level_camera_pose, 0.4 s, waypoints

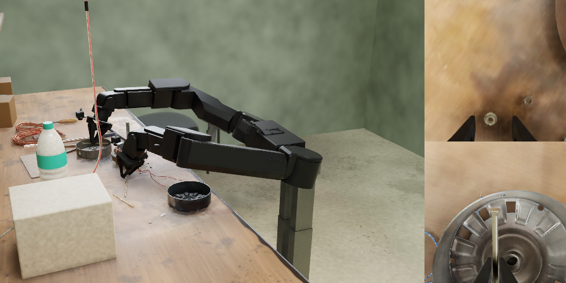R -473 680 1871, -32 91 -26, -63 0 77, 6. L -313 730 1666, -36 90 25, 57 1 82, 29. Base. Camera 750, 0 34 94, 100 0 0
R382670718468591474437500577006 L422683667464590525557501582029 B500500500

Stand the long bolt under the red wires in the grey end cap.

R382677718468592476437498577000 L421684667463590525557501582030
